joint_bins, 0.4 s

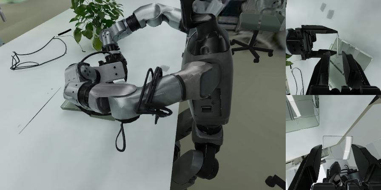R joints -111 -38 114 36 -95 -4 -75, 278 -1 147, -40 62 -67, -91 -20 37, 49. L joints -95 59 -90 33 -42 -64 -67, 281 50 181, -17 -76 -63, -40 63 -66, 20. Camera 48 526 563, 19 -73 -65, -97 -25 0

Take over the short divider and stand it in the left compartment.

128 128 128 128 128 128 128 119 129 127 128 121 140 133 141 63
